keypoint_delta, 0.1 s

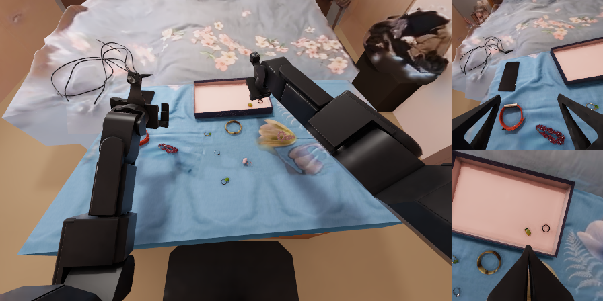R 108 468 514, -14 90 41, 94 -1 34, 0. L -238 411 399, -8 53 84, 99 16 -1, 99. Base. Camera 550, 0 86 51, 100 0 0

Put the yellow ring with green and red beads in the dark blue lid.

R498521526491493509500493512 B500500501
